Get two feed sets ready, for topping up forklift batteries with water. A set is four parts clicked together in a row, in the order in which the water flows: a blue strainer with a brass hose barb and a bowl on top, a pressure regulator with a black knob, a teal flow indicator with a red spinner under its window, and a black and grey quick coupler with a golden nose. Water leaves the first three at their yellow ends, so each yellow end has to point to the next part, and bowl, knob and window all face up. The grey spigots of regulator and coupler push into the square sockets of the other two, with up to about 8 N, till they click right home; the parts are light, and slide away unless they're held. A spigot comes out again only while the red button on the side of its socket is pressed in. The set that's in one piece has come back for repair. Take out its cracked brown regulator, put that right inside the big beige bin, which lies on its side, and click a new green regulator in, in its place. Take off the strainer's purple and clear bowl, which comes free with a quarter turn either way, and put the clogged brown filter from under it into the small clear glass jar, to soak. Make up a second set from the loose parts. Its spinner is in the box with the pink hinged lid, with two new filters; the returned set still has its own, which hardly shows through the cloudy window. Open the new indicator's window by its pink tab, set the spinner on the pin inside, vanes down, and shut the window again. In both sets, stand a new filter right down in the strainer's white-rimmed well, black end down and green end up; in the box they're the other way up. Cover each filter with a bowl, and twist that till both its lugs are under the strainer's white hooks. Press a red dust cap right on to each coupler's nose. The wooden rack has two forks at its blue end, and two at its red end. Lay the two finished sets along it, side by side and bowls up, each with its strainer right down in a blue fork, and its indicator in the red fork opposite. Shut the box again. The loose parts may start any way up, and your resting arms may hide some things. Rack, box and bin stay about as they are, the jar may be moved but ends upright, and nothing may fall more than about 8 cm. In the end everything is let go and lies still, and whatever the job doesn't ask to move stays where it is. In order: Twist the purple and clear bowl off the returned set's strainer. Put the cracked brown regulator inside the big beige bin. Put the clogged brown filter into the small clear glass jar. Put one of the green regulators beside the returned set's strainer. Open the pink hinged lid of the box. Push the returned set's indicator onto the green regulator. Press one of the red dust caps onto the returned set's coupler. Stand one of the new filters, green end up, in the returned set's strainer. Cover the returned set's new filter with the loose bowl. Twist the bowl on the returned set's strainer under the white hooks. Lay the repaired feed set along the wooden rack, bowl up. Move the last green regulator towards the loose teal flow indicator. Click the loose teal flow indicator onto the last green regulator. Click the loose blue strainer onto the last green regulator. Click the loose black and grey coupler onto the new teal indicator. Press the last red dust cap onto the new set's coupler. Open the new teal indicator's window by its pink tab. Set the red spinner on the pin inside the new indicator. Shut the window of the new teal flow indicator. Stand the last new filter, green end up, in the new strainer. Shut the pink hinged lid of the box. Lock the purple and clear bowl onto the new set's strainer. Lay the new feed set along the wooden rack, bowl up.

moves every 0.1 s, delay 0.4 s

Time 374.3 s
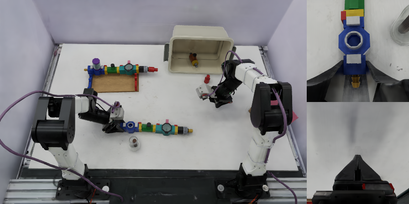C558 R579732382461591488522496402000 L478734360587549499499501400030

R468484478502509535500
R468483479503509535500
R469483480503510535500
R470482482504510534500
R477482492505508527500
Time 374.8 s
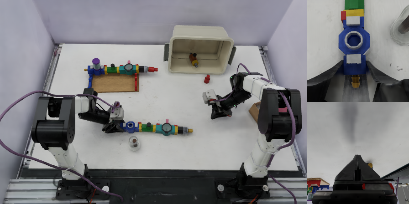C558 R571732368432572486514494401000 L478734360587549499499501400030

R479483495506508526500
R481483497506508525500
R483486494505508524500
R487489498505506519500
R490491504506505514500
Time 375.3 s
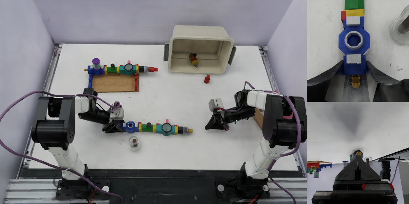C558 R563731358413548493505494400000 L478734360587549499499501400030

R493494506505504511500
R494497504504503509500
R494499503502503508500
R495501502501502508500
R495502501499502508500
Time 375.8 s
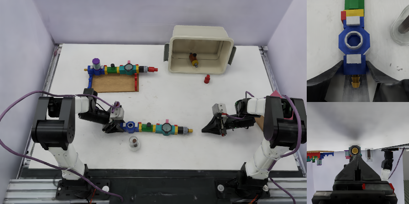C558 R560732354406533499499496400000 L478734360587549499499501400030

R495499501498502507500
R495496501499502507500
R495493501500502507500
R495493500499502507500
R495493500499502507500
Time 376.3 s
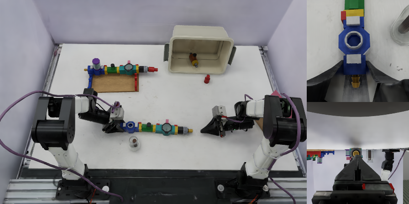C558 R559734355405531501499499400000 L478734360587549499499501400030

R496493500498502507500
R496493500498502506500
R497495500498501504500
R499498499498501502500
hold
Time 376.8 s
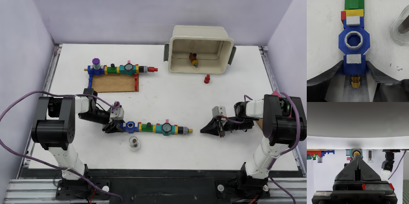C558 R559734355405530502498500400000 L478734360587549499499501400030

hold
hold
hold
R501484501500500499540
R501467504500499498540
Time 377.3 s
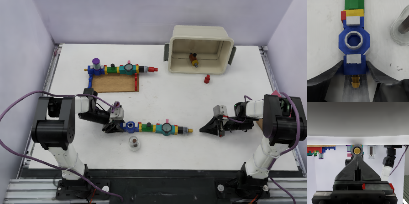C558 R558732355403525503497499400000 L478734360587549499499501400030

R503461514502496490540
R506461524504493482515
R508471527504490475511
R508482523500488471505
R510488520499488469500
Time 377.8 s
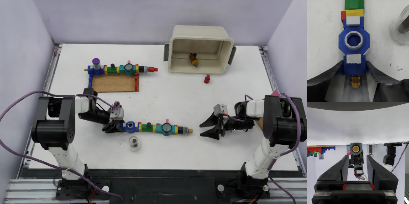C558 R558729356403525502497497400040 L478734360587549499499501400030

R512491521498489468500
R514496520498489467500
R515498521498489467500
R517501521500489467500
R518503522501490466500
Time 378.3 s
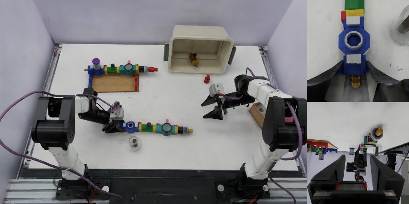C558 R559715372413550496509509401052 L478734360587549499499501400030

R519505522502490466500
R519505525504490466500
R519505527505491466500
R521504529506491466500
R521502530508492466500
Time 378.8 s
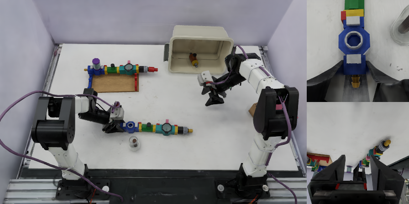C558 R562714383432573490522507403052 L478734360587549499499501400030

R522501532509492466500
R522501532510492466500
R521501534511492466500
R522503536512493466500
R522504538513493466500
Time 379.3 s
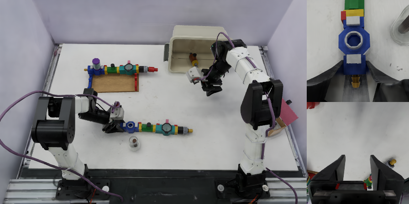C558 R565715396460591491535506406052 L478734360587549499499501400030

R522504540514493466500
R521504541515493466500
R517498532513494474500
R515495533513494476500
R514492533514494478500
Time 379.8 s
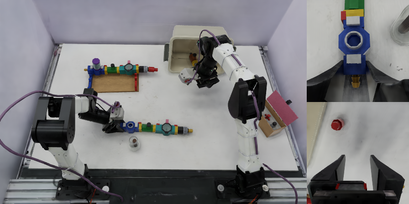C558 R569719410492600500544504410052 L478734360587549499499501400030

R512491536514494478500
R509492528512494481500
R507494523510495484500
R506494519509495486500
R506494517508496488500
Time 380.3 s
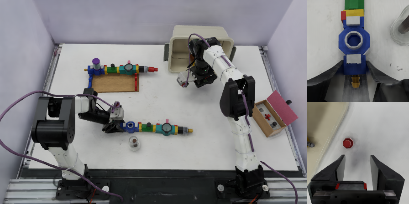C558 R573724419517598510548501412052 L478734360587549499499501400030

R505498516507496488500
R504500514507496489500
R503500514507496489500
R502499513507496489500
R501494513507496490500
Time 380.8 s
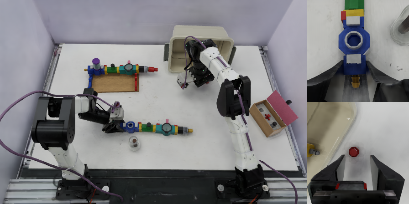C558 R575725423524596515550501413052 L478734360587549499499501400030

R502493512506496491500
R502493509505496491500
R503493508504496492500
R503492508504497492500
R502491508504497492500
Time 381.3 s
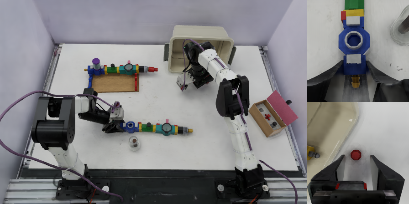C558 R575728425528595517550501414052 L478734360587549499499501400030

R502492507504497493500
R502492507504498494500
R502492506503499496500
R503494503502500498500
R502496502
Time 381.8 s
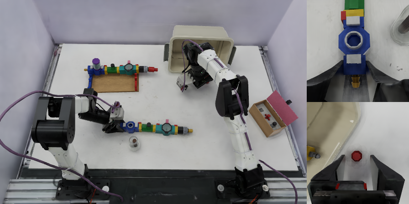C558 R575728426530593519552500415052 L478734360587549499499501400030

R502499499
hold
hold
R501509499
R501516499
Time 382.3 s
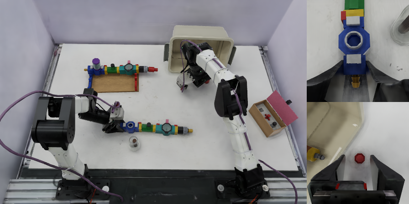C558 R575726428534591522554501416052 L478734360587549499499501400030

R501521499
R500517500
R500513502
R499512502
R500513501
R500512501
R500512501
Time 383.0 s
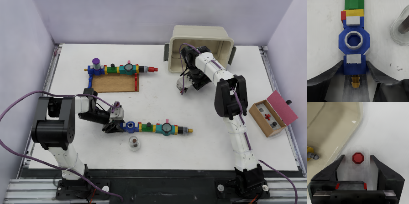C558 R576731427534591521554499416053 L478734360587549499499501400030

R500513500
R501514499
R501511499
R501508499
R501507499
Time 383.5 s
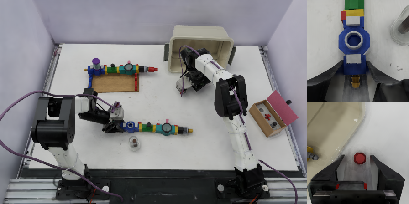C558 R575734428534591523554501416053 L478734360587549499499501400030

R501507498
R501507498
R501507498
R501505499
R500504499
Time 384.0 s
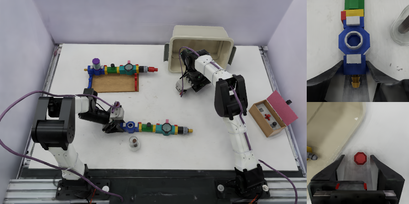C558 R575735428534591523554501416053 L478734360587549499499501400030

R500503499
hold
hold
hold
hold
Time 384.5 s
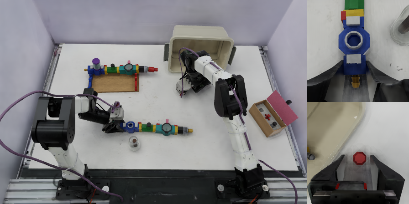C558 R575737427534591522554501416053 L478734360587549499499501400030

R499500499500500500460
R499500499500500500460
R500500500500500500460
R500499500500500500477
R500499500500500500477
R499499500500500500477
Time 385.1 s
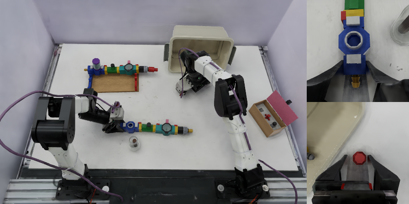C558 R575737427534591522554500416033 L478734360587549499499501400030

R500486498
R500472496
R497471487498503508490
R494470478496505515490
R492473468495507522490
R491471462495508525490
R491472460495510527490
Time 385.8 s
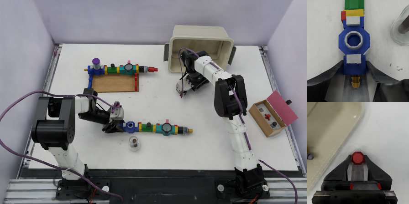C558 R575737427534592521554500416024 L478734360587549499499501400030

R488474463497510528490
R485479465497510529490
R483482466497510529490
R482481469498511529490
R481481470498511530490
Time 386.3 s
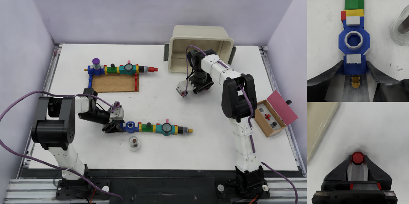C558 R574734414514599509548501412024 L478734360587549499499501400030

R481480470499511530490
R480480470499510530490
R480480470499510530490
R479480471499510531490
R479480471499510531490
